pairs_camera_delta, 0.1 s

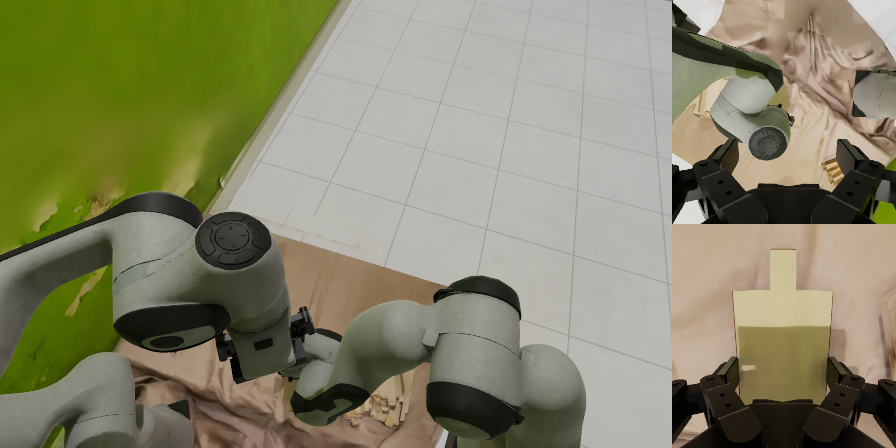R -101 407 1102, -1 54 84, 99 10 -5, 73. L -107 202 661, -2 57 82, -95 24 -19, 85. Camera 1173, 1 -54 -84

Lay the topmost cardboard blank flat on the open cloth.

R: position x=-31 y=-6 z=-2 rotation rx=-0.2 ry=+0.3 rz=-0.1 grip=-12
